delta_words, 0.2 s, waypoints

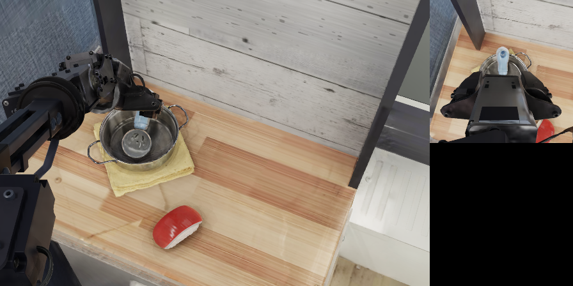R -101 510 398, 11 84 53, 98 0 -19, 55. Camera 617, 0 83 56, 100 0 0

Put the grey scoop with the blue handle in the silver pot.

R up 2 away 1 tipaway 0 open 1
